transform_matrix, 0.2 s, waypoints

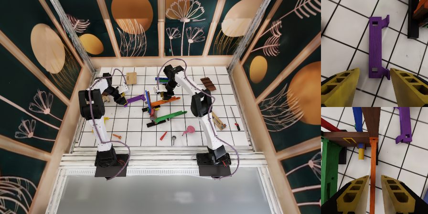R 397 -7 92, -17 44 -88, 94 33 -2, 22. L 423 269 47, 11 -48 -87, -92 -37 9, 59. Camera -182 3 951, 51 1 -86, -1 -100 -1
right matrix: -0.285 0.943 -0.171 0.397 0.833 0.332 0.442 -0.007 0.474 -0.017 -0.881 0.092; gripper: 0.022
left matrix: 0.366 -0.924 0.110 0.423 -0.795 -0.371 -0.479 0.269 0.484 0.088 -0.871 0.047; gripper: 0.059

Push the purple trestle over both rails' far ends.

right matrix: -0.285 0.943 -0.171 0.397 0.833 0.332 0.442 -0.007 0.474 -0.016 -0.880 0.092
left matrix: 0.363 -0.926 0.100 0.421 -0.791 -0.363 -0.492 0.266 0.492 0.100 -0.865 0.047
